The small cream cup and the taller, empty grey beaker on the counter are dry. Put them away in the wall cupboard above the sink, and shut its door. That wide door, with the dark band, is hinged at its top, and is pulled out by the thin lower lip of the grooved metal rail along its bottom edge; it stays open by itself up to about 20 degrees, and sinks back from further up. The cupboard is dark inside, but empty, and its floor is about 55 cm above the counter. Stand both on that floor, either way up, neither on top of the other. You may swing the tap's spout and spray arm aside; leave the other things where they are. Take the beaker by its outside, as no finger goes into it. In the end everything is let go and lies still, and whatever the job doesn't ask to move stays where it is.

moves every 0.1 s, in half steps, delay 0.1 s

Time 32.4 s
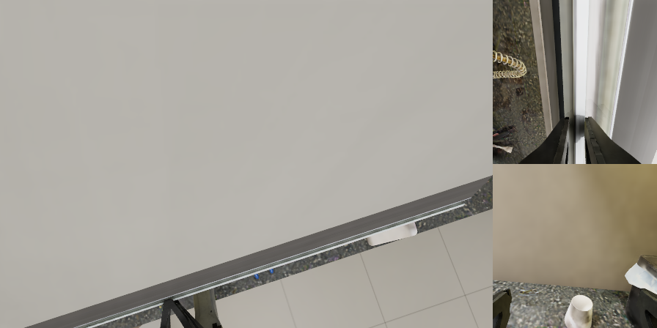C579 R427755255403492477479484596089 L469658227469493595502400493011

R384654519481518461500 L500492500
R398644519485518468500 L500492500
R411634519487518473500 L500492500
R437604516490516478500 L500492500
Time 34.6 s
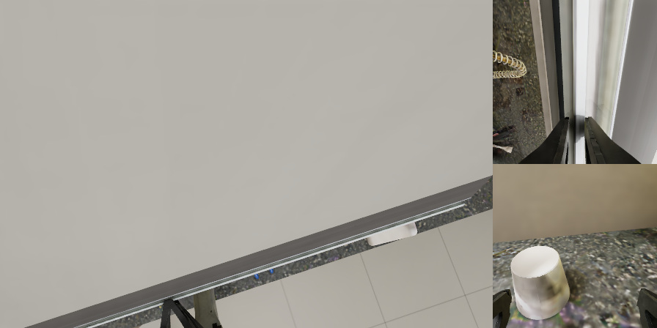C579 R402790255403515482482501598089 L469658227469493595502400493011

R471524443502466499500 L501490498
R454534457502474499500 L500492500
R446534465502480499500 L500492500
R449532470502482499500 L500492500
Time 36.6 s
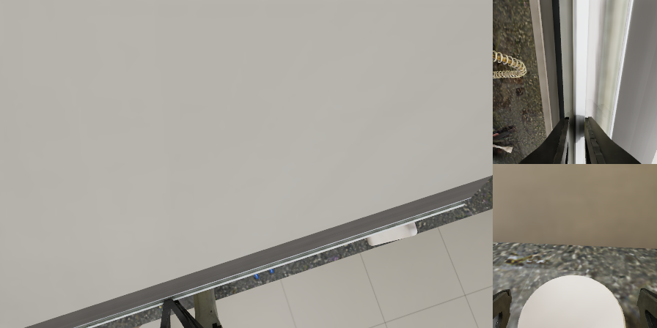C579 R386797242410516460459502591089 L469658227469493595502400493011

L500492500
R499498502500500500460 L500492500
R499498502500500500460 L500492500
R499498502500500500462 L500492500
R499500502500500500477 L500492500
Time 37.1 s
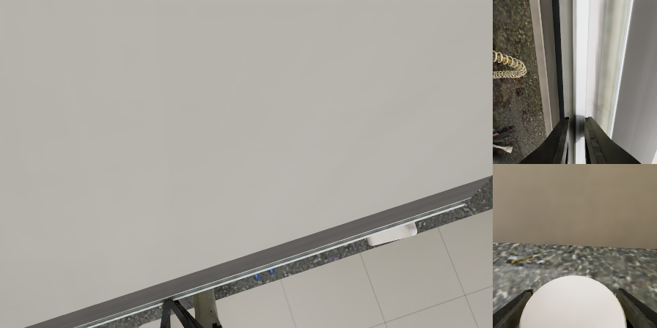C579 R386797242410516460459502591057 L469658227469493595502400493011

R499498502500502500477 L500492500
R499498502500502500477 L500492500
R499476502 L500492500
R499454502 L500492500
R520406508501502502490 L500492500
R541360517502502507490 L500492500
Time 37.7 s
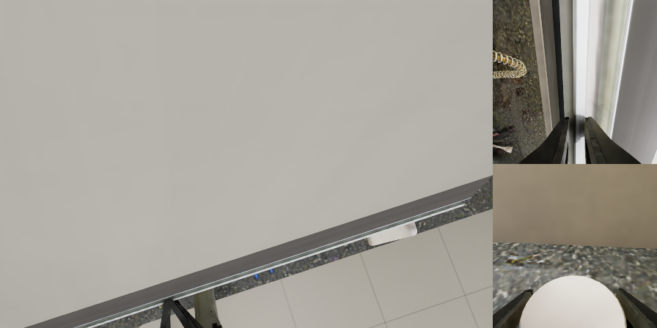C579 R386797242410518459459503591057 L469658227469493595502400493011

R570320530503504518490 L500492500
R586300541504506528490 L500492500
R606314551505508533490 L500492500
R617330556506510535490 L501490496
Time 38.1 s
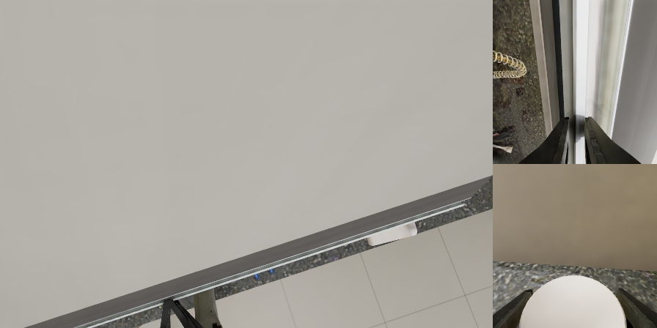C579 R399772245409512461461499592057 L469658227469493595502400493011

R624340552509510538490 L501490496
R628338547512512543490 L501492498
R631336544515514548490 L500492500
R635336543517516553490 L500492500
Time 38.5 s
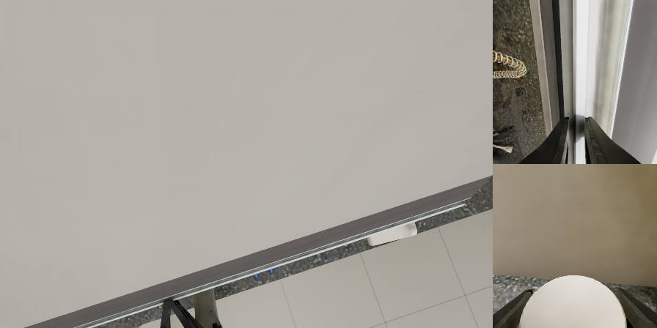C579 R418751253405499467468490594057 L469658227469493595502400493011

R639342544521520556490 L501492498
R641348545523522557490 L500492500
R646354542526526560490 L500492500
R649358539528530561490 L502492499
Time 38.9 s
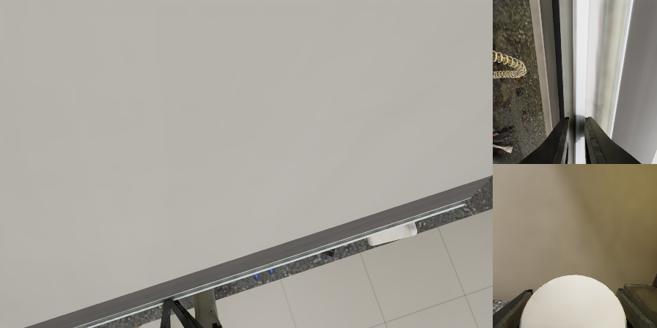C579 R439729261406477476482474595057 L469658227469493595502400493011

R654366536530534561490 L501492498
R656370537532538562490 L500492500
R660376536532546562490 L500492500
R661382534532550562490 L500492500
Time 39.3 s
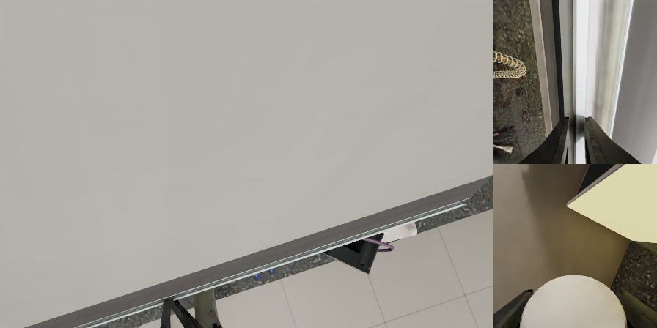C579 R459711266412455484505458591057 L469658227469493595502400493011

R665388529530556561490 L501492498
R665392529529560563490 L501490498
R655402526524562559490 L500492500
R647410525521562556490 L500492500
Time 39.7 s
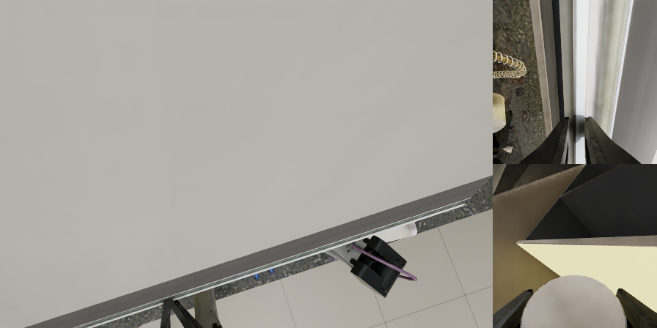C579 R484692269428431494543449575057 L469658227469493595502400493011

R629420524513556548490 L500492500
R616424523510554545490 L501490498
R598416521507546540490 L501492498
R587410524504540537490 L501492498
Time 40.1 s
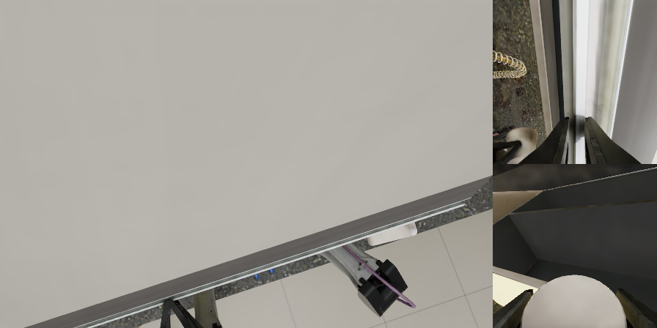C579 R503678271448415501573456552057 L469658227469493595502400493011

R567402528500532527490 L500492500
R549400531496526522490 L501492498
R523402542488516511490 L500492500
R501410561480508502490 L500492500
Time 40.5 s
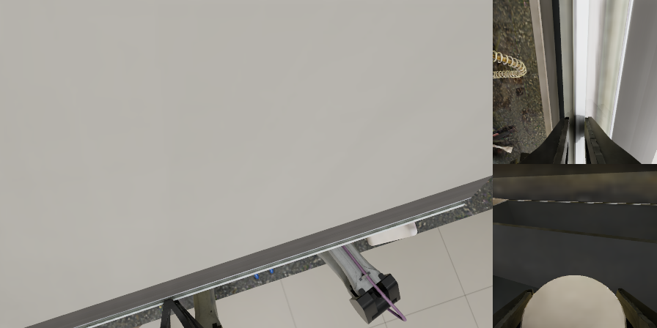C579 R514661270462407500587465535057 L469658227469493595502400493011

R483420578469500493490 L500492500
R474424586462490488490 L500492500
R467430588455484484490 L500492500
R465432590449480483490 L501492498
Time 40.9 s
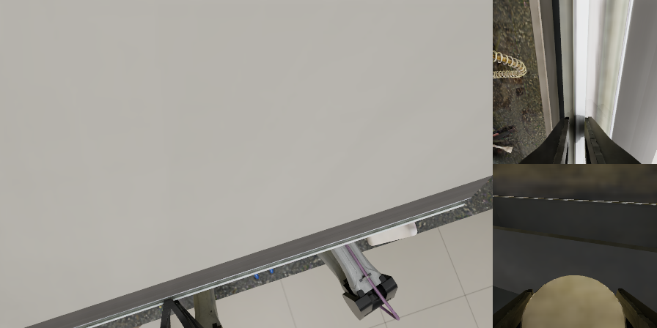C579 R513642277462408505587466536057 L469658227469493595502400493011

R459446596446482479490 L501490496
R454460603442484476490 L501490498
R454480610440488476490 L500492500
R456492610439492475490 L500492500
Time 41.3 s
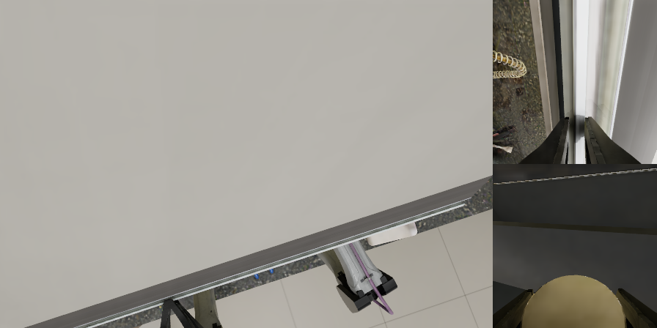C579 R509631285455412515582466547057 L469658227469493595502400493011

R463504604439496475490 L500492500
R469510595440498476490 L500492500
R471520596440500478490 L500492500
R474526592440500478490 L500492500
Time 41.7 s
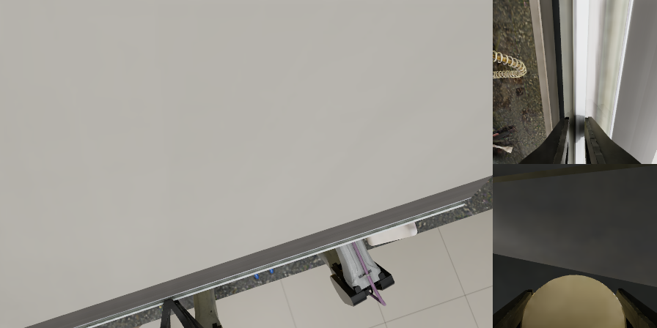C579 R502628300445424535577469556057 L469658227469493595502400493011

R476532595437502479490 L500492500
R476540599434504478490 L500492500
R476556608428506476490 L501492498
R481570613424508475490 L501490498
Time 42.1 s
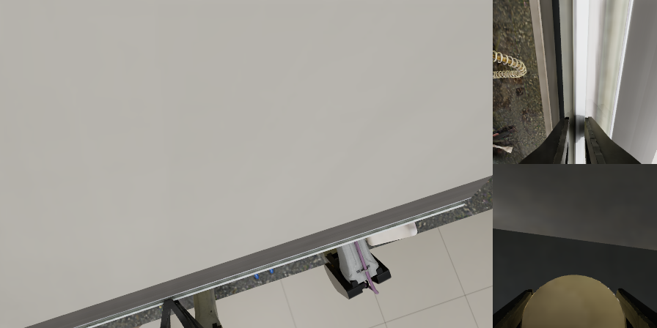C579 R498628312438441551574476562057 L469658227469493595502400493011

R487588613420510476490 L501490496
R490600610418512475490 L501490498
R495616601418514475490 L500492500
R501626592420516474490 L500492500
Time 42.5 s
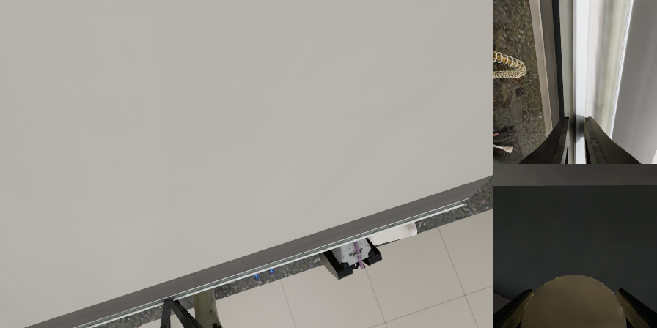C579 R493636331433473569574488566057 L469658227469493595502400493011

R508632569428516474490 L500492500
R512628550437516475490 L500492500
R515608525452512479490 L500492500
R518582510465510483490 L500492500
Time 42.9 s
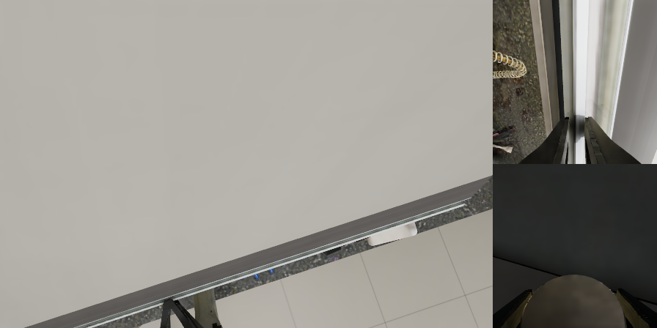C579 R492651340435501576576498565057 L469658227469493595502400493011

R519556499479508487490 L500492500
R517540499486508490490 L500492500
R516526501493508494490 L500492500
R516516501497506497490 L500492500
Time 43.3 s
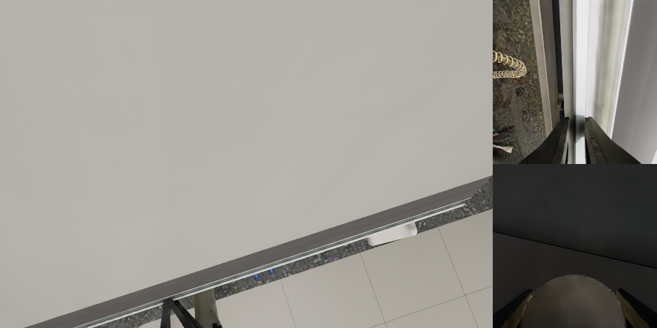C579 R492660341436515576577501564057 L469658227469493595502400493011

R516504496501506498490 L500492500
R516504494499506498490 L500492500
R516504496499506498490 L502492501
R516504496499506498490 L500492500
R516504496499506498490 L500492500
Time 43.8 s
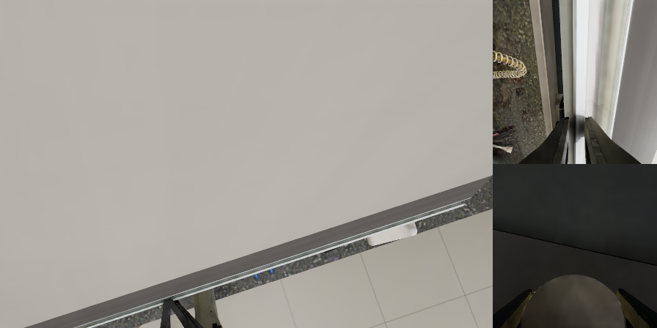C579 R492660341437515576577501564057 L469658227469493595502400493011

R514504496 L500492500
R507504498 L501492498
R502504501 L501490498
R499504502 L501490496
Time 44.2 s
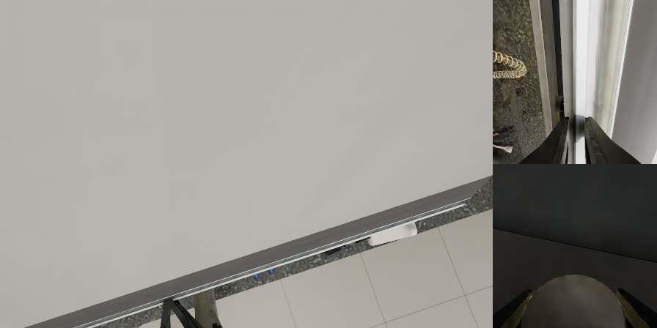C579 R494660340439515577578500562057 L469658227469493595502400493011

R499504502 L501492498
R499504502 L500492500
R499504502 L500492500
R499504502 L500492500
R499504502 L500492500
R499504502 L500492500
R499504502 L500492500
R499504502 L500492500
R499504502498500501534 L500492500
R499504502498500501534 L500492500
R498502501498500501526 L501492498
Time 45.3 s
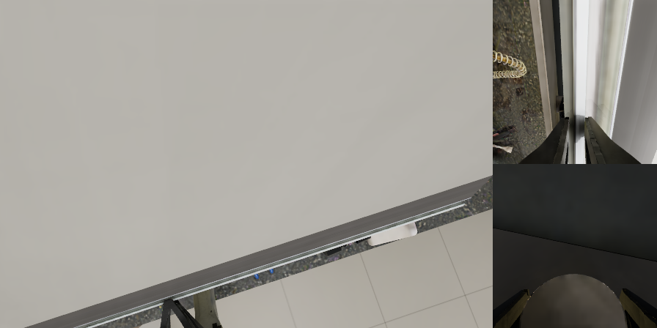C579 R494662341439517577579501562089 L469658227469493595502400493011

R499488498 L501492498
R497484497505498504500 L501490498
R497482497505498504500 L500492500
R502466492512498508500 L500492500
R505450489519498514500 L500492500
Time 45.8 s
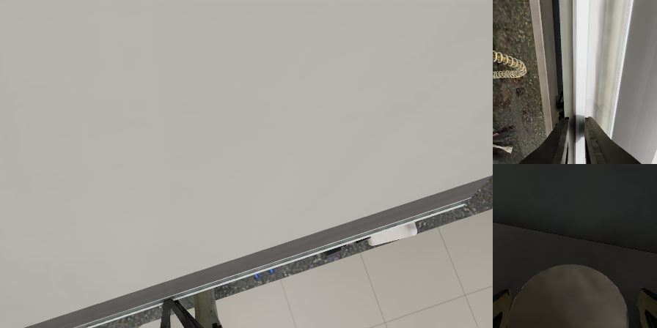C579 R495662341439518577579501562089 L469658227469493595502400493011

R509430484529500521500 L501490498
R514412475536498527500 L500492500
R516388455548496533500 L500492500
R517368438559492539500 L500492500
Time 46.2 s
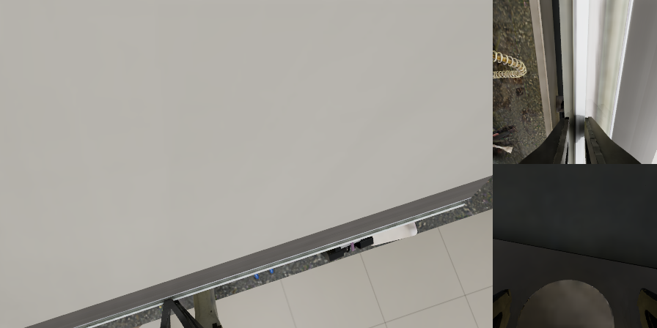C579 R496657340439506579579502561089 L469658227469493595502400493011

R520366420566490539500 L501492498
R525364409572490538500 L500492500
R532374399577492536500 L501492498
R539386393579494534500 L501490498
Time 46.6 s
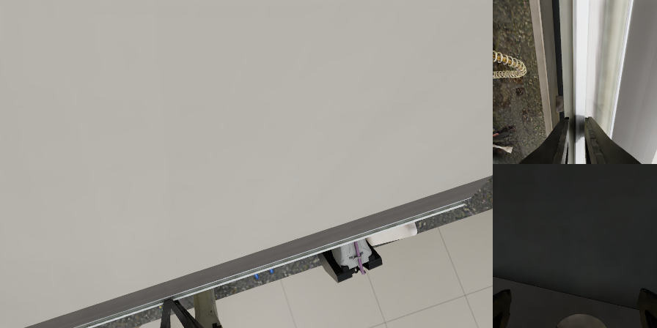C579 R499642331439474575578498563089 L469658227469493595502400493011

R544404388578498532500 L500492500
R549414385576500531500 L500492500
R548434389570502530500 L501492498
R548450397565502528500 L501490498
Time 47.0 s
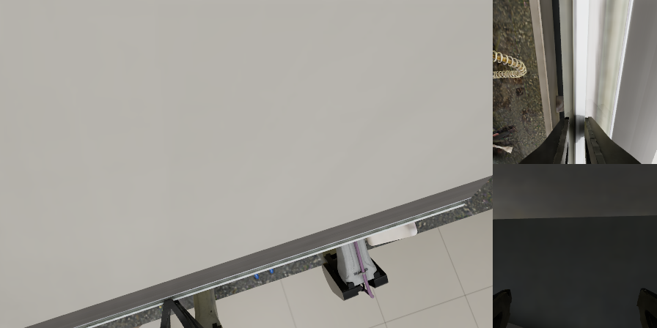C579 R505630315445439557578487561089 L469658227469493595502400493011

R546472409555504525500 L501492498
R545486420549506525500 L500492500
R546506424543508523500 L501492498
R548520425541508525500 L501490498
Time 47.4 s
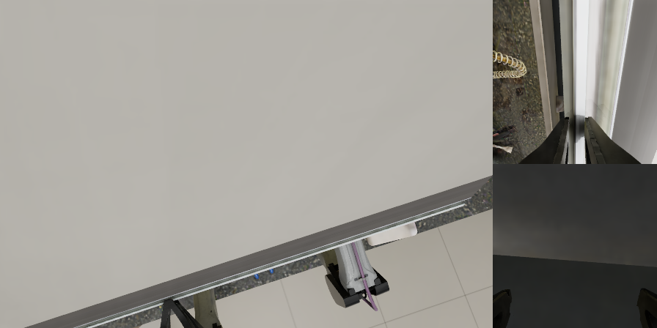C579 R511628303453421540581481556089 L469658227469493595502400493011

R549540429533512522500 L501492498
R551554434527516521500 L500492500
R551566442517524513500 L500492500
R550574452508532507500 L500492500
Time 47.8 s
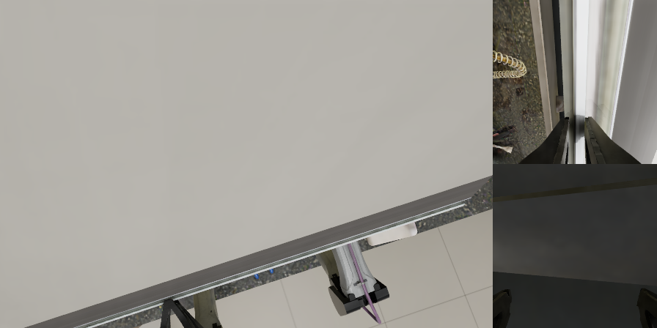C579 R517637292463412530585481549089 L469658227469493595502400493011

R544582473496536501500 L500492500
R535592494485536495500 L500492500
R529600507475530494500 L500492500
R523614528462526493500 L500492500
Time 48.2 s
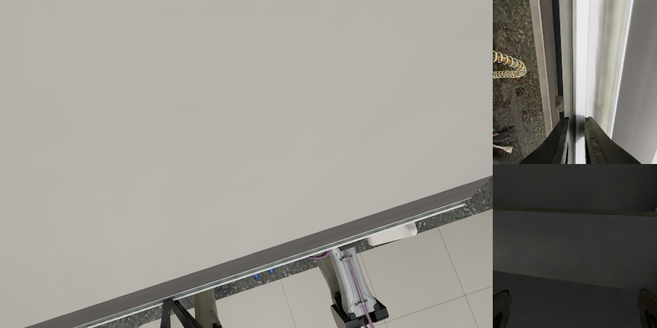C579 R524646283468410531591481537089 L469658227469493595502400493011

R522626538454522492500 L500492500
R521634540450520493500 L501492498
R519640556443520493500 L501492498
R512644571437518494500 L501490498
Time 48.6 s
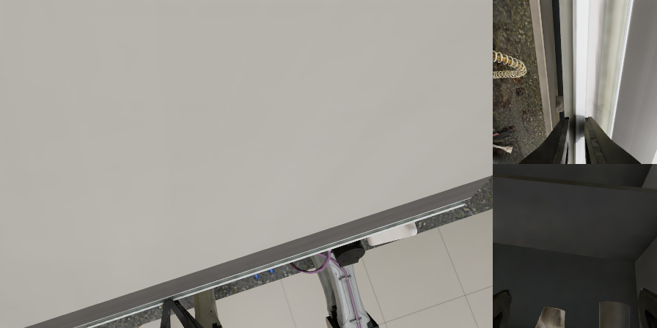C579 R529662282471417547594484530089 L469658227469493595502400493011

R509648595425516492500 L501490496
R505656608417516490500 L501490498
R506668612405514490500 L500492500
R504684610397512490500 L500492500
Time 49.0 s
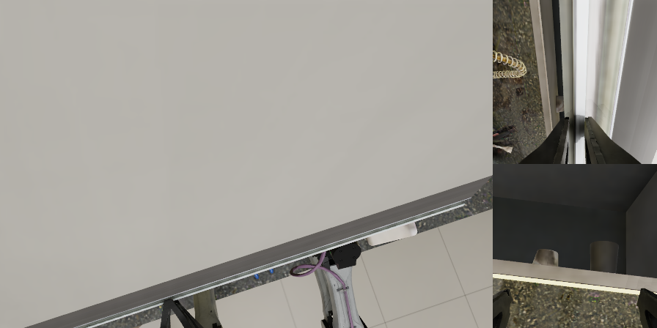C579 R530679291473435571596489527089 L469658227469493595502400493011

R506678590400512491500 L501492498
R510658566410510494500 L501490498
R509620540430508496500 L500492500
R508596530445508496500 L500492500
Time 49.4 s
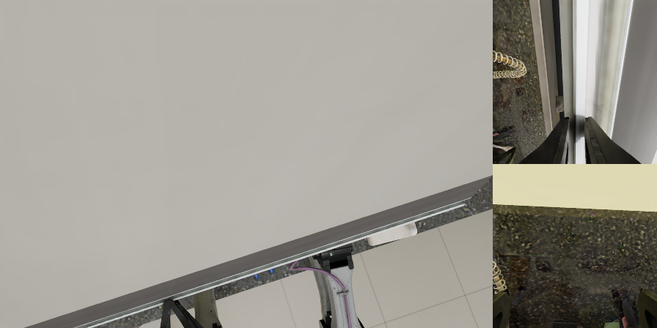C579 R531701303474473593597497526089 L469658227469493595502400493011

R507566517465506498500 L500492500
R506538508480504498500 L500492500
R504518501490502499500 L500492500
R502508501 L500492500
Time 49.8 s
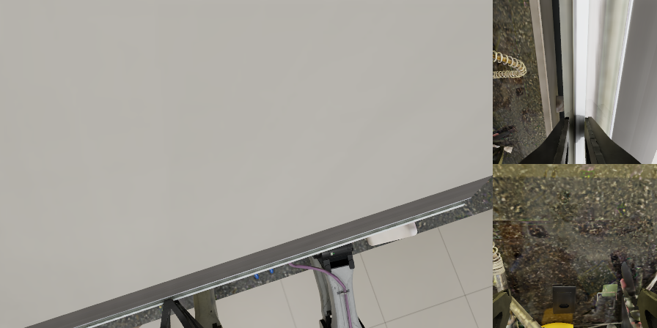C579 R531710306476490597597499524089 L469658227469493595502400493011

L500492500
L500492500
L500492500
L500492500
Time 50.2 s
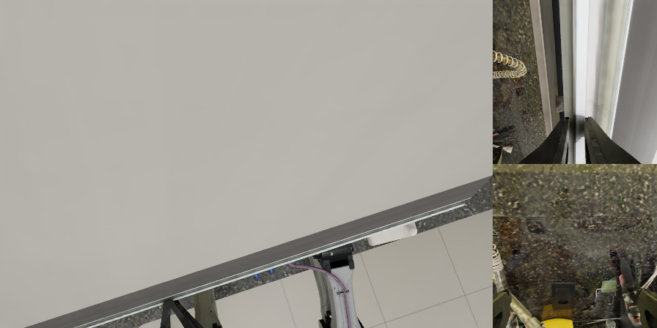C579 R532711306477492597597500523089 L469658227469493595502400493011

L500492500
L500492500
L501492498
L501490496
L501490498
L500492500
L489508536490500497490
L478522573475500493490
L466534607464500487490
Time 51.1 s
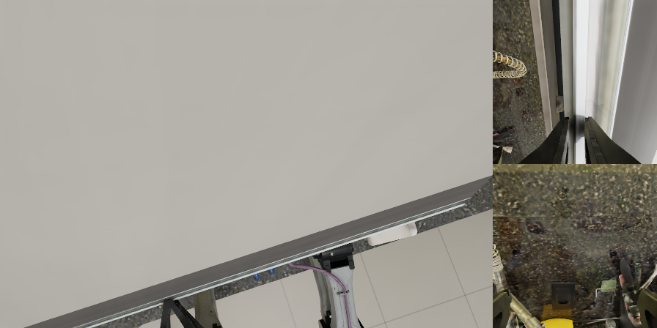C579 R532711306477492597597500523089 L469659227469493595502400494011

L457546635455500484491
L448556664453500484491
L440560685455500484491
L440558685466500490492
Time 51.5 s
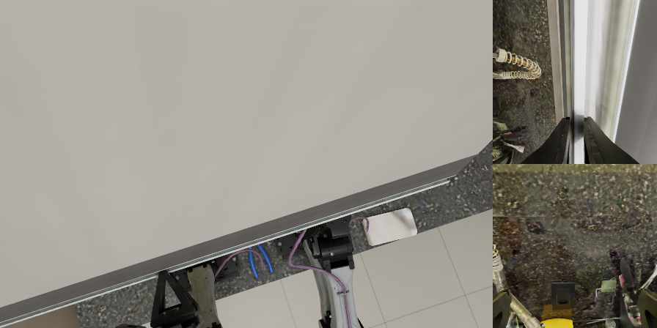C579 R532711306477492597597500523089 L465663240469507595498400507009

L444554671479500494492
L449548648487498496493
L456546627490498497493
L464548600490498497493
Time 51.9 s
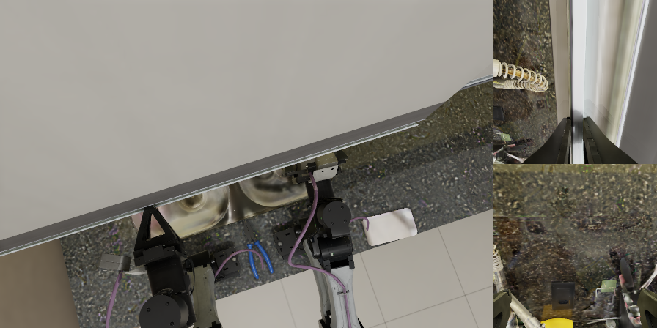C579 R532711306477492597597500523089 L456668267469513594496401513008

L468550591489498497493
L471552581487498496493
L472554573485496495493
L470556579483496495493
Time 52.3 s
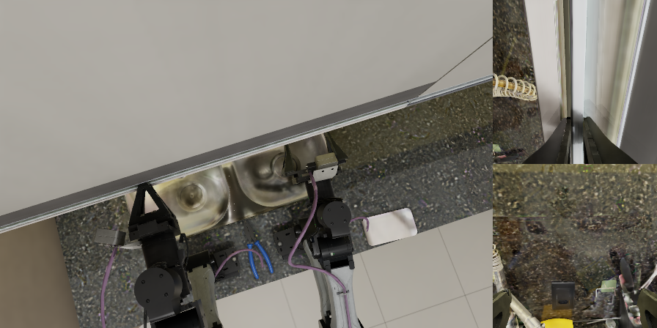C579 R532711306477492597597500523089 L454668274469509595497400508008

L467558590481496494493
L464558600479496494493
L459556609481496494493
L456556618479496494493
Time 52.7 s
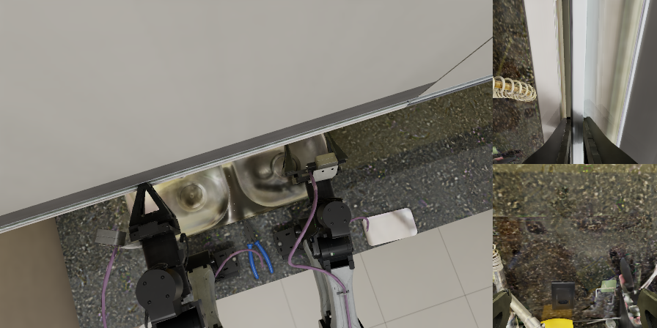C579 R532711306477492597597500523089 L454668274469506595498400506008

L453556628479498494493
L453556630479498494493
L451556634479498494493
L464542604485498495493
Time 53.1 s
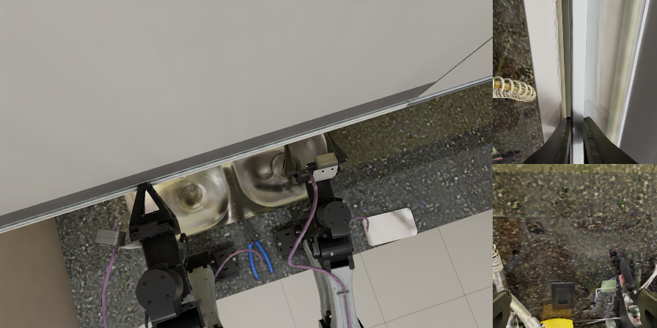C579 R532711306477492597597500523089 L454668274469506595498400506008

L472526571490498497493
L481510542496496499514
L492494512500496500500
L492500506
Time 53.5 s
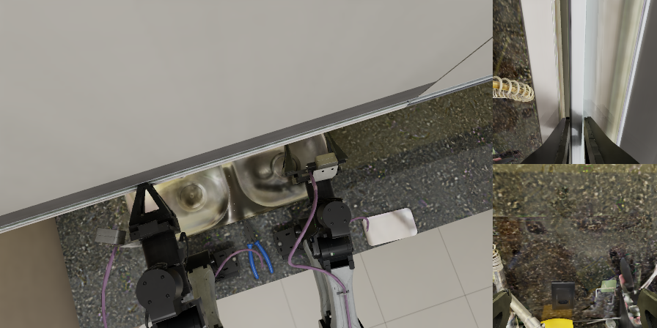C579 R532711306477492597597500523089 L454668275470504595499400504015

L491512487492492498491
L499514468492494498492
L505512447492494498494
L513508429498494499506
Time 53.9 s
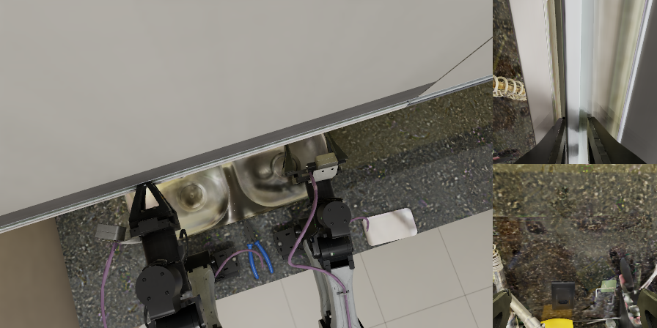C579 R532711306477492597597500523089 L454668276471504596498400504014

L518510412500494500506
L514512419498492499500
L504518430494490498500
L495522446490486499500
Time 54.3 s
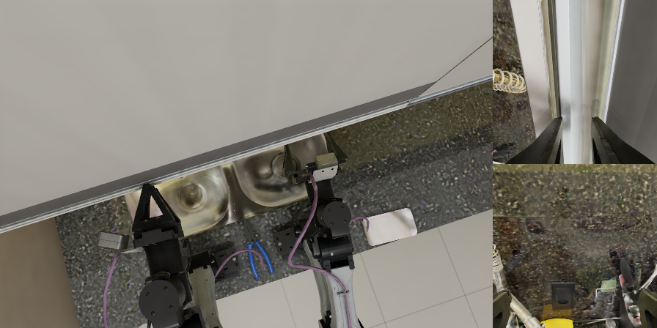C579 R532711306477492597597500523089 L459661268475493596502400493020

L485558475475486493500
L473588494464482489500
L476594497460484488500
L476594497460484488500
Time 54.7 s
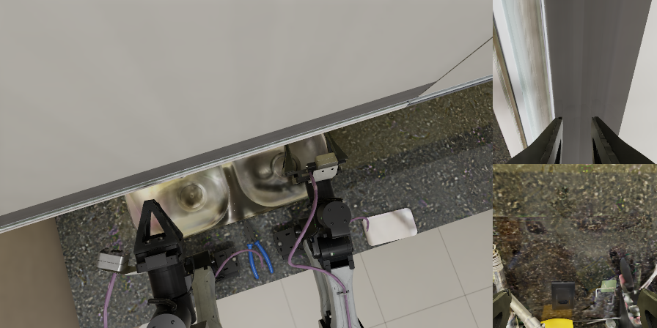C579 R532711306477492597597500523089 L460657265475486596503401487020

L480590496462486488500
L486584498464490489500
L490576497467494490500
L496566499471498491500
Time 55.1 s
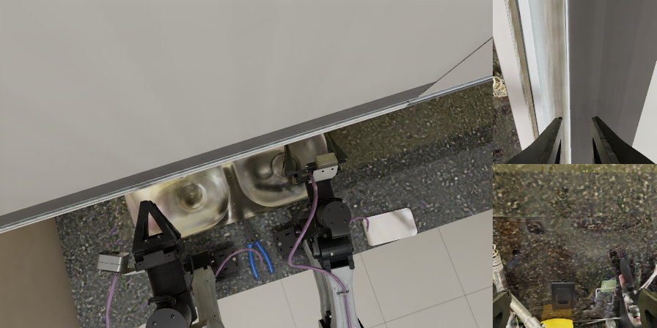C579 R532711306477492597597500523089 L457661265469493595502400493020

L498556499477500493500
L499546498481500494500
L501536498485500495500
L501526498489500497500
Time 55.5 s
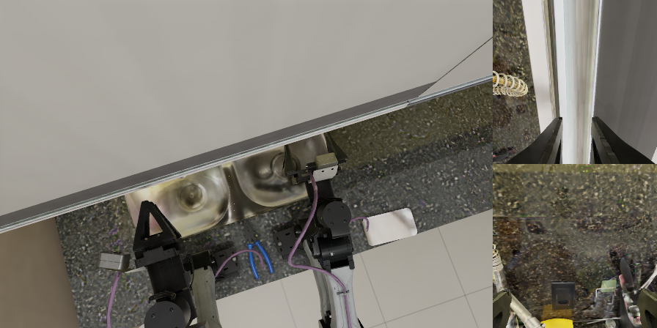C579 R532711306477492597597500523089 L457666265469501595499400501020

L502516499494500498500
L504506499
L504500499
L508498502
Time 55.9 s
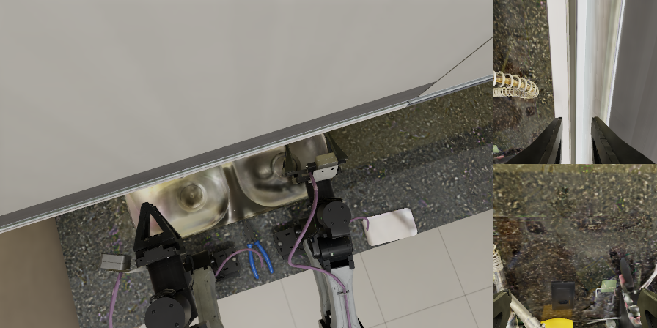C579 R532711306477492597597500523089 L456669264467504594498400504020

L505498504
L503498503
hold
hold
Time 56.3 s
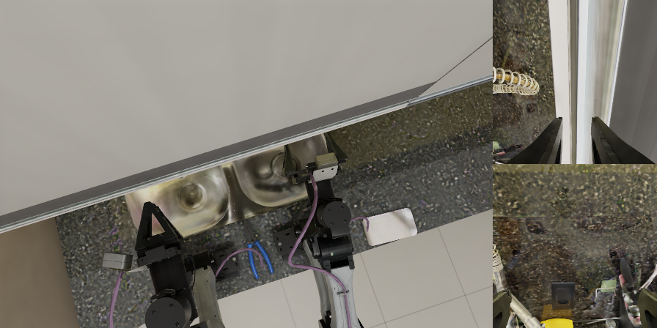C579 R532711306477492597597500523089 L457669265469505595498400504020

L498496499
L498496499
L496494499
L498494499
L498494499
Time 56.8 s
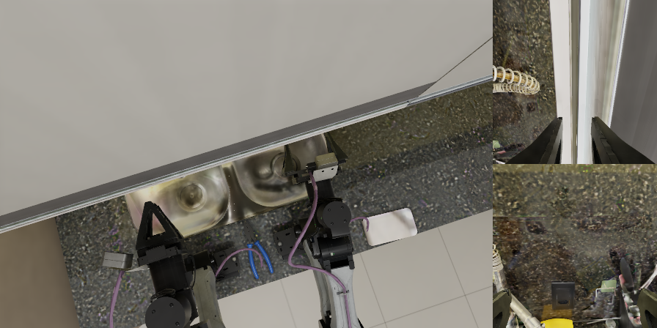C579 R532711306477492597597500523089 L457669265470505595498400504020

L498496499
hold
hold
hold
